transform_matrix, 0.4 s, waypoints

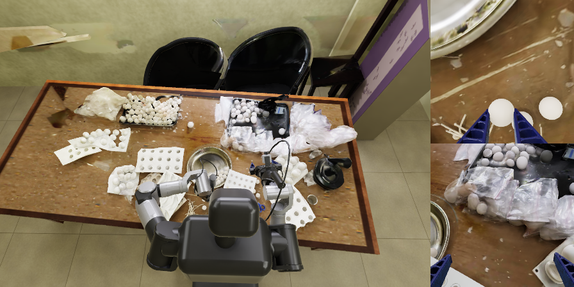R 442 -212 232, 82 13 -56, 17 -99 2, 103. L 284 113 44, 1 1 -100, -55 -83 -1, 24. Camera -90 9 1426, 48 3 -88, 1 -100 -2
right matrix: 0.552 0.168 0.817 0.442 0.108 -0.986 0.130 -0.212 0.827 0.016 -0.562 0.232; gripper: 0.103
left matrix: 0.833 -0.554 0.005 0.284 -0.554 -0.833 0.006 0.113 0.001 -0.008 -1.000 0.044; gripper: 0.024

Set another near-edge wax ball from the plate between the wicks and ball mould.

left matrix: 0.834 -0.552 0.007 0.281 -0.552 -0.834 -0.003 0.111 0.008 -0.001 -1.000 0.036; gripper: 0.018
